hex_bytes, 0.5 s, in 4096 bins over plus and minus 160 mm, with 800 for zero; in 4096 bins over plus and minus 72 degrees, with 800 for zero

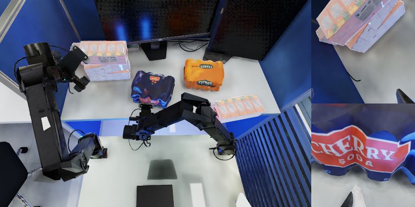R -32 793 383, 8 42 90, 100 -2 -8, 0. L -315 521 425, -1 72 70, 72 49 -49, 87. Camera 828, 1 88 47, 100 -1 0

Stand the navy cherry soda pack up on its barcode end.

73E802952801845807FFF800800800800800800000
